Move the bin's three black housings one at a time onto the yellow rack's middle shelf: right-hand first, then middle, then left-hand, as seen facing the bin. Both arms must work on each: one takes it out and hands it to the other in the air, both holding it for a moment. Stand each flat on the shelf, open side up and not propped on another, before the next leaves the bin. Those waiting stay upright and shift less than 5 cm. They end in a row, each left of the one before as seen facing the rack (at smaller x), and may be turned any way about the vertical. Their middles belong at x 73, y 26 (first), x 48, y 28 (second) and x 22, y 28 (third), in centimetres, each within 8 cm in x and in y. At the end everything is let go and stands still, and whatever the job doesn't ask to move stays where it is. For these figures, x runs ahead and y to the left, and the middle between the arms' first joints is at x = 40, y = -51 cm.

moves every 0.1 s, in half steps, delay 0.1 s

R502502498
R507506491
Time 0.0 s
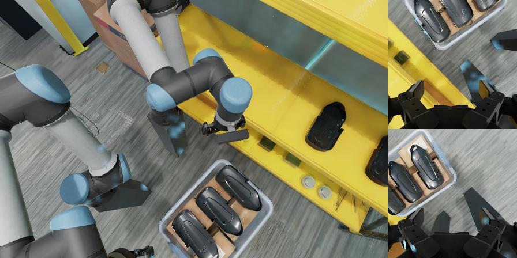C572 R455687208502600500402502479085 L526686307500600498402499480085

R513514480498498498500
R521524469
R528534460496496497500
R538544451496496497500
R543552444497494495500
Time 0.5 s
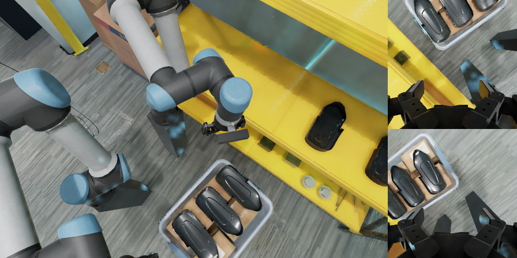C572 R460692200504600498403504477085 L526686307500600498402499480085

R548562438497494495500
R550572437497494495500
R552582435495494495500
R554590435495492493500
R554598435493490493500
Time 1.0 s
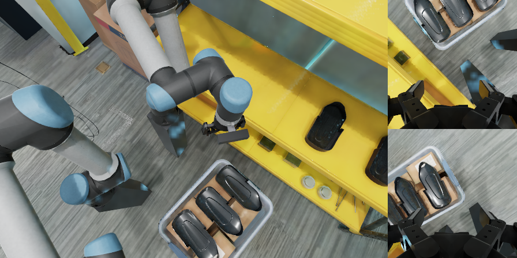C572 R472707185509599493404507473085 L526686307500600498402499480085

R556604440493490493500
R553612443493490493500
R552618449493490493500
R547624454493490493500
R546626464491490493500
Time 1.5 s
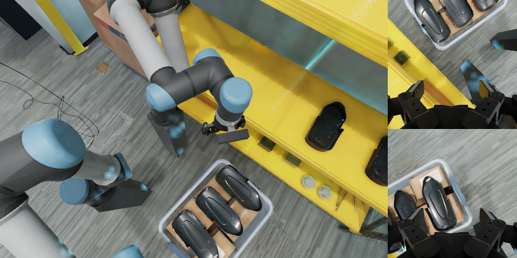C572 R483729172515598488407510466085 L526686307500600498402499480085

R540628474491490491500
R535628483491490491500
R529630492493490493500
R524628500491488493500
R519624509491488493500
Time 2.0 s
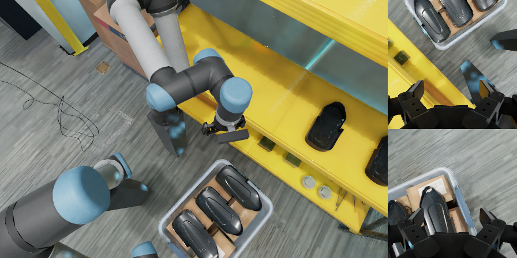C572 R492756166523595482410514458085 L526686307500600498402499480085

R511618518491488493500
R508612526491490493500
R503606533491490493500
R498598538491490493500
R494590544493490495500
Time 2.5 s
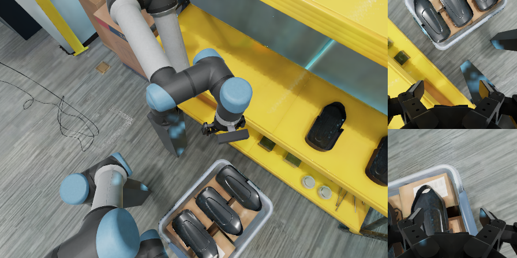C572 R495783170532591475416516449085 L526686307500600498402499480085

R489582545493490495500
R487574549493490495500
R484566550493490495500
R484556550493492495500
R485548548495492495500
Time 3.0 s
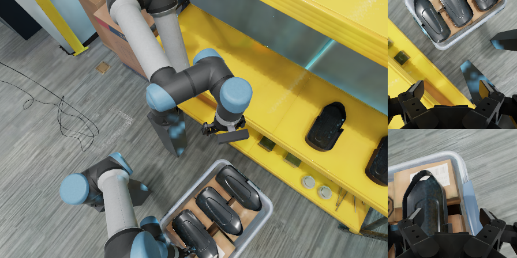C572 R492798178538588472420516442085 L526686307500600498402499480085

R485542546494494497500
R483534544494494497500
R484528540494494497500
R485522534496494497500
R488518528
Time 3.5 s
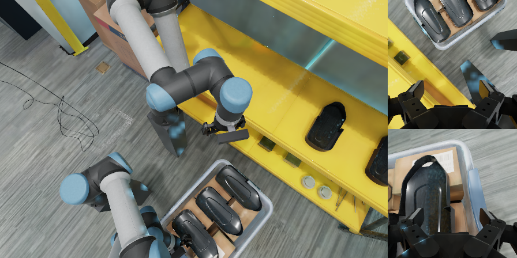C572 R490805187542585469423515437085 L526686307500600498402499480085

R491514523
R494510515
R497506510
R497504506
R497502506
